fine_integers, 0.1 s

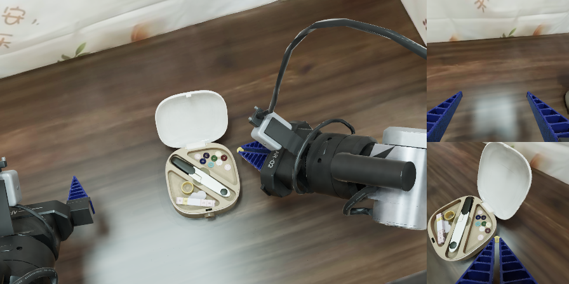R 416 -102 62, 56 56 -61, 71 -70 1, 9. L 439 218 115, 81 -13 -57, -14 -99 2, 103. Camera 153 38 881, 34 -11 -94, -31 -95 0
41574,-10215,6244,-23556,-9913,-11630,920,43944,21798,11470,27027,-1820,14176,10340

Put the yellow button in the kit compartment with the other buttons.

39329,-7891,6351,-24925,-8454,-11480,288,43944,21798,11470,27027,-1820,14176,10340
